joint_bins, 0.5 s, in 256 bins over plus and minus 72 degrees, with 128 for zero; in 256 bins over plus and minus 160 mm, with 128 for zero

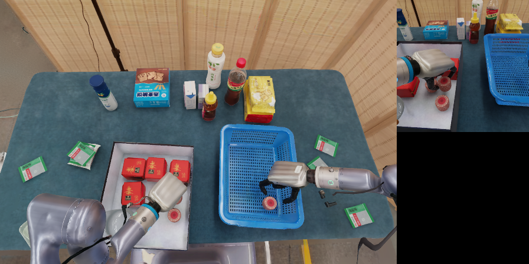R joints 13 -80 74 -63 -46 -69 -72, 285 -291 97, -64 30 -71, 56 81 -16, 51, tips -20 86 120, -36 130 136, -34 80 85, -48 80 71, -62 79 58. L joints -102 -102 30 -109 24 86 27, 332 28 52, 3 -4 -100, 64 -77 5, 39, tips -7 89 121, 8 124 142, 19 78 94, 34 77 79, 51 79 68. Camera 199 -22 831, 41 -7 -91, -12 -99 2

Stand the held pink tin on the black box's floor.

136 124 126 143 126 119 117 143 128 128 128 128 128 128 128 128 128 128 128 128 128 128 128 131 123 131 137 131 125 127 0 128 128 128 128 128 128 128 128 128 128 128 128 128 128 128
